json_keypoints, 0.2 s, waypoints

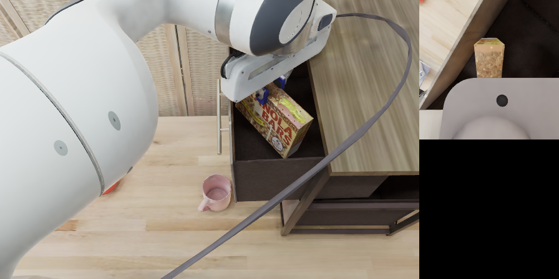R 371 -335 438, -4 -2 -100, 60 -80 -1, 26. Camera -1 -251 889, 51 5 -86, 2 -100 -4
{"arm": {"points": [375.5, -332.0, 557.6, 357.0, -316.3, 437.8, 384.7, -353.0, 437.6]}}

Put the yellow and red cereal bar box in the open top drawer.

{"arm": {"points": [378.8, -343.1, 557.4, 354.4, -338.2, 438.0, 388.3, -365.6, 437.9]}}
